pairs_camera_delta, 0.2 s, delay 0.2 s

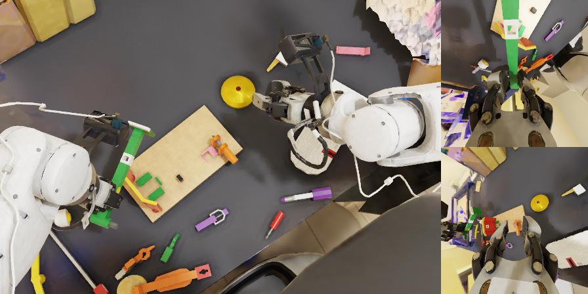R 76 -90 860, -66 -27 70, 75 -24 61, 29. L -194 90 832, 13 27 95, 93 31 -22, 16. Camera 1001, 0 -27 -96

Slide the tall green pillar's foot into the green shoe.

R: position x=-18 y=+14 z=-6 rotation rx=-1.8 ry=-6.2 rz=+5.8 grip=+1 | L: position x=+46 y=-18 z=-6 rotation rx=-0.8 ry=+0.5 rz=-7.9 grip=-16
